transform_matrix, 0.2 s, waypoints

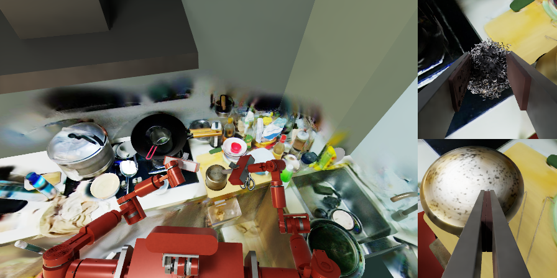R 539 -122 118, 30 64 -70, 90 -43 0, 0. L 565 74 154, 58 -13 -80, -23 -97 -1, 31. Camera -90 -61 1135, 65 2 -76, 4 -100 0
right matrix: 0.302 0.903 0.304 0.539 0.637 -0.429 0.641 -0.122 0.709 0.000 -0.705 0.118; gripper: 0.000
left matrix: 0.782 -0.227 0.580 0.565 -0.186 -0.974 -0.130 0.074 0.595 -0.006 -0.804 0.154; gripper: 0.031

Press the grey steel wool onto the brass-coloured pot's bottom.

right matrix: 0.302 0.903 0.305 0.539 0.636 -0.429 0.641 -0.122 0.710 0.001 -0.704 0.118
left matrix: 0.782 -0.252 0.570 0.564 -0.206 -0.968 -0.145 0.069 0.588 -0.004 -0.809 0.152; gripper: 0.020
